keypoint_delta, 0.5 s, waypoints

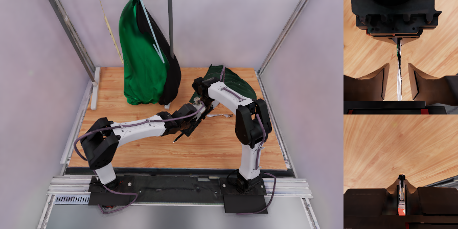R 117 780 415, -7 99 -8, 69 -1 -72, 10. L 75 756 374, 46 75 47, 69 3 -72, 43. Camera 859, -1 86 51, 100 1 0

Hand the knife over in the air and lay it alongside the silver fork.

R500498499507500494493500510 L499503501501504494494503500
